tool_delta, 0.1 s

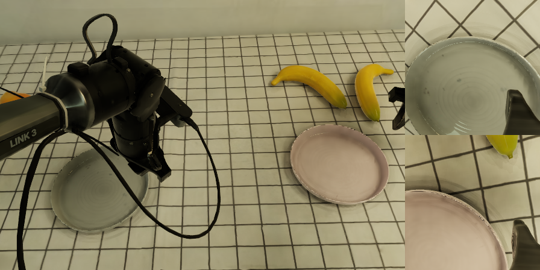R 370 508 416, -16 97 19, 96 20 -21, 25. L -127 479 323, -14 98 16, 66 21 -72, 25. Camera 579, -3 78 62, 100 4 0

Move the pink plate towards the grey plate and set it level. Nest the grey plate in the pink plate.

R463497496510490501499 L474525505510496495499
